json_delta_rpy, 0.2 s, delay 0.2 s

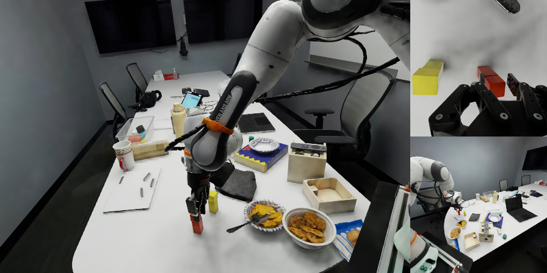R 545 218 80, -8 21 -98, -35 91 22, 45. Camera 109 562 630, 66 -62 -43, -72 -69 -10

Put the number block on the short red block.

{"arm": {"position": {"x": -5.0, "y": -2.1, "z": 12.5}, "rotation": {"roll": -0.3, "pitch": 0.6, "yaw": 0.0}, "grip": 0.51}}
